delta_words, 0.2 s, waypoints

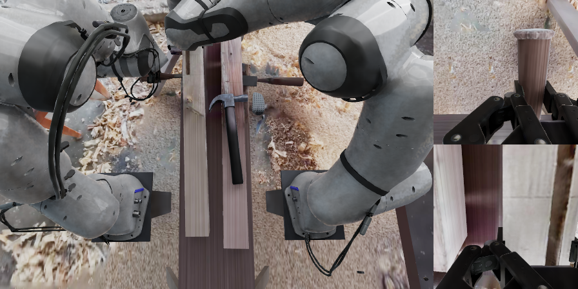R -97 785 527, 0 100 4, -100 1 -4, 66. L -243 878 457, 1 100 0, 0 0 100, 29. Camera 888, -1 98 21, 100 1 0

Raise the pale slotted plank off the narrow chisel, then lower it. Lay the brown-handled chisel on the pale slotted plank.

R left 4 up 30 away 7 tipaway 2 close 41 L left 1 tipaway 0 close 29
